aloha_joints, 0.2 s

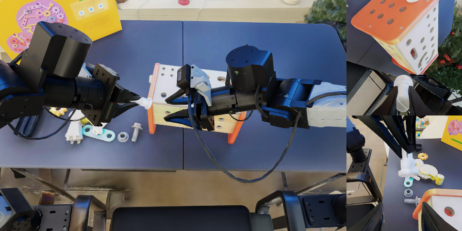R joints 57 93 62 6 -26 -11, 197 41 205, 7 92 -38, 100 -8 -1, 43. L joints -47 70 65 -41 13 -100, 208 122 233, 30 -66 -69, 62 -42 67, 12. Camera -71 52 670, 48 -3 -88, -4 -100 1
[-0.822, 1.213, 1.137, -0.712, 0.230, -1.743, 0.13, 0.995, 1.621, 1.076, 0.106, -0.460, -0.197, 0.43]

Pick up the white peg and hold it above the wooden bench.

[-0.831, 1.225, 1.137, -0.709, 0.261, -1.758, 0.05, 1.002, 1.622, 1.093, 0.115, -0.454, -0.189, 0.43]
